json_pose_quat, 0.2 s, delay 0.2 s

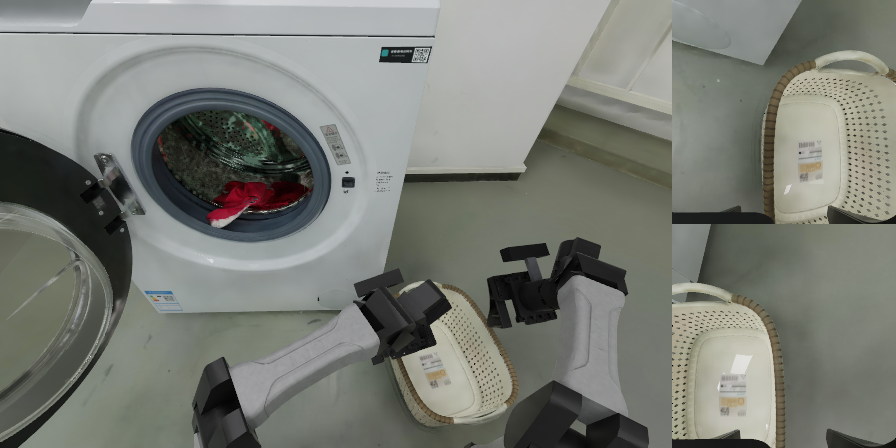R 271 -380 203, 41 17 -89, 19 -98 -10, 74. L 219 -146 194, 43 -22 -88, 17 -94 31, 74. Camera -46 19 852, 69 -4 -73, -3 -100 2
{"right": {"position": [0.271, -0.380, 0.203], "rotation": [0.071, -0.970, -0.083, -0.219], "gripper": 0.074}, "left": {"position": [0.219, -0.146, 0.194], "rotation": [0.138, 0.962, 0.116, 0.206], "gripper": 0.074}}

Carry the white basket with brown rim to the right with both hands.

{"right": {"position": [0.259, -0.376, 0.206], "rotation": [0.085, -0.973, -0.080, -0.198], "gripper": 0.073}, "left": {"position": [0.212, -0.135, 0.202], "rotation": [0.124, 0.964, 0.122, 0.202]}}
